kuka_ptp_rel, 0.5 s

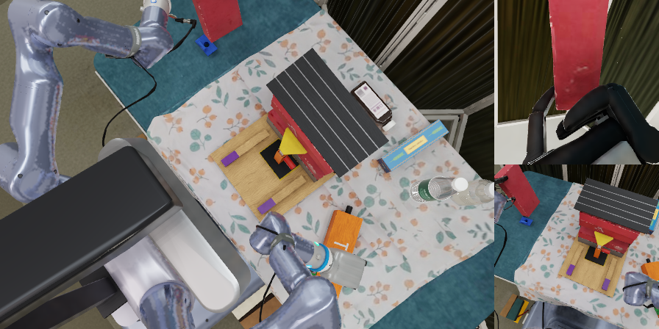R joints 77 -90 16 -89 53 97 -27, 391 -306 83, 36 22 -91, 52 -85 0, 94, tips -35 39 129, -36 148 138, -33 84 80, -50 84 71, -68 90 65. L joints -69 -56 2 -88 137 -59 152, 531 493 263, 99 -7 8, 9 95 -29, 47, tips 47 58 130, 50 125 138, 39 83 80, 54 85 69, 70 91 59. Camera 247 -77 1108, 10 12 -99, 78 -62 0

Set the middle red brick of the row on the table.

R: PTP_REL {A1 0.00, A2 0.00, A3 0.05, A4 0.00, A5 0.00, A6 0.00, A7 0.00}
R: GRIP(99.0)
L: PTP_REL {A1 3.72, A2 -11.50, A3 7.09, A4 7.78, A5 13.59, A6 -8.92, A7 -7.33}
L: GRIP(0.0)
